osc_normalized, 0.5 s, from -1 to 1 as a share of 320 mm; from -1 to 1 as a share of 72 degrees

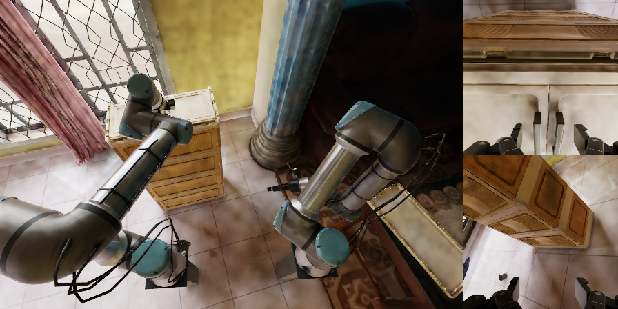R 366 -199 485, 19 80 -58, 37 -60 -71, 68. L 567 311 911, 49 9 -87, -19 98 0, 64. Camera -124 43 1628, 54 -3 -84, -6 -100 0

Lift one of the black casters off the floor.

[0.000, 0.000, 0.000, 0.000, 0.000, 0.000, -0.55, -0.079, -0.014, 0.139, 0.000, 0.000, 0.000, -0.45]
